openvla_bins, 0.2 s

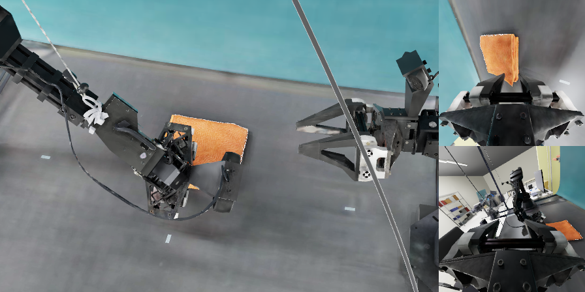R 123 -11 1016, -100 -3 5, 6 -44 90, 66. L -70 48 1289, 11 10 99, -19 98 -8, 35. Camera 1027, 0 -68 -74

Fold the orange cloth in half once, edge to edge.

128 128 128 128 128 128 255 130 130 131 133 123 128 131
